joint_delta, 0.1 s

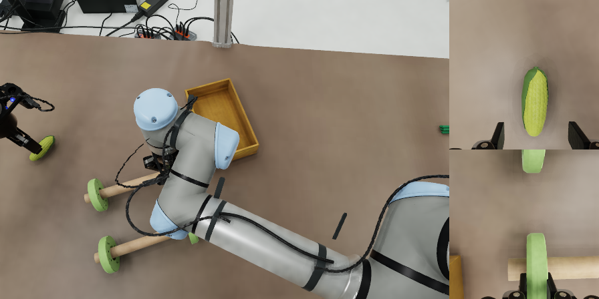R joints 31 -23 62 -86 110 228, 487 91 84, -1 4 -100, -35 93 4, 21. L joints -58 -104 -88 -107 -125 -15, 536 505 67, 0 0 -100, -47 -88 0, 67. Camera 227 -29 834, 39 -2 -92, 4 -100 4

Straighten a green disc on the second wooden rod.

R495508494481484498525 L500500500500500500501
